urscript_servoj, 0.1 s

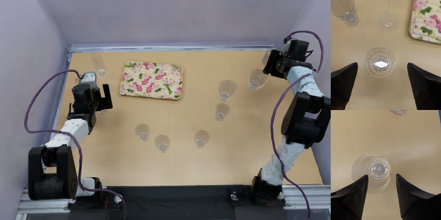R joints -17 111 89 -21 -10 3, 504 -429 134, 72 -6 -69, -22 -97 -15, 46. L joints 1 78 39 8 -2 -2, 386 320 114, 85 6 -52, 8 -100 2, 83. Camera -160 36 972, 49 0 -87, -2 -100 -1
servoj([-0.3051, 1.9451, 1.5531, -0.3588, -0.1674, 0.0523]) # right
rq_move(114) # right
servoj([0.0218, 1.3653, 0.6893, 0.1411, -0.0350, -0.0366]) # left
rq_move(0) # left

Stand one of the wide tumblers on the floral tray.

servoj([-0.3194, 1.9640, 1.5876, -0.3614, -0.1918, 0.0273]) # right
rq_move(119) # right
servoj([0.0361, 1.3985, 0.7294, 0.1844, -0.0149, -0.0085]) # left
